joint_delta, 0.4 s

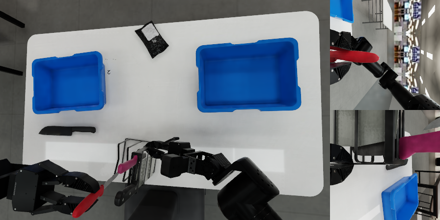R joints -19 -49 54 -97 -23 1 40, 347 -42 101, 8 87 -48, 100 -9 0, 2. L joints -14 58 -31 -128 48 9 -50, 293 7 368, -12 -99 -10, -99 12 0, 22. Camera 450 -200 702, 4 18 -98, 1 -98 -18

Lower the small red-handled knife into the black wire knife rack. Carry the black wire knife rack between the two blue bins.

R500500500500500500500498 L512461481528481470492478
